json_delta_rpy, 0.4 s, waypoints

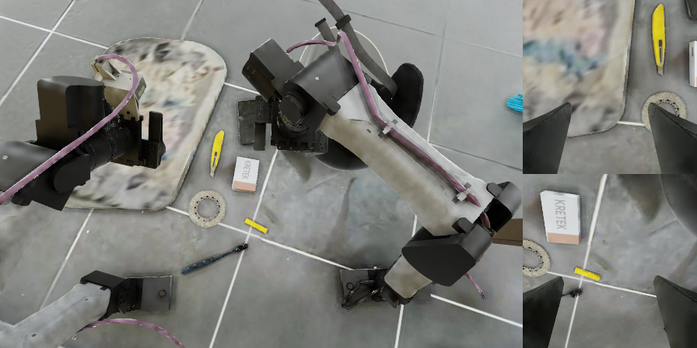R 289 -68 199, 27 -1 -96, -8 -100 -1, 87. L 302 223 210, 63 -16 -76, -26 -97 0, 73. Camera 66 3 728, 30 -3 -95, -3 -100 2

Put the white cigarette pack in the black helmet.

{"right": {"position": {"x": 0.0, "y": 92.2, "z": -123.0}, "rotation": {"roll": -0.6, "pitch": 1.4, "yaw": -5.4}, "grip": 1.00}, "left": {"position": {"x": 0.2, "y": 0.0, "z": -0.2}, "rotation": {"roll": 0.0, "pitch": 0.1, "yaw": 0.1}, "grip": 0.85}}
